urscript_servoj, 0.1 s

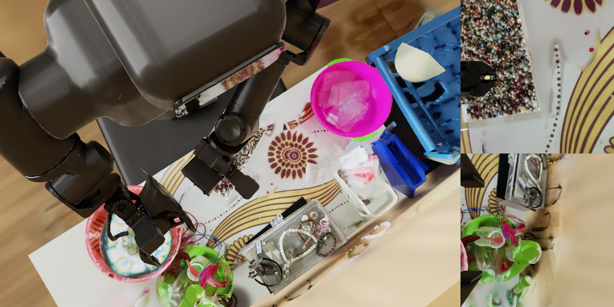R joints 52 -15 5 -116 -10 10 -1, 244 -214 184, 78 15 -60, 17 -99 -3, 105. L joints 8 10 -61 -77 84 12 65, 104 -29 22, -1 0 -100, 26 -97 0, 5. Camera 241 -74 1244, -12 8 -99, 55 84 0
servoj([0.9043, -0.2607, 0.0892, -2.0192, -0.1739, 0.1759, -0.0221]) # right
rq_move(0) # right
servoj([0.1382, 0.1676, -1.0672, -1.3356, 1.4582, 0.2033, 1.1316]) # left
rq_move(242) # left

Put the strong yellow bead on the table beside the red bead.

servoj([0.1441, 0.1780, -1.0661, -1.3680, 1.4621, 0.2046, 1.1535]) # left
rq_move(255) # left
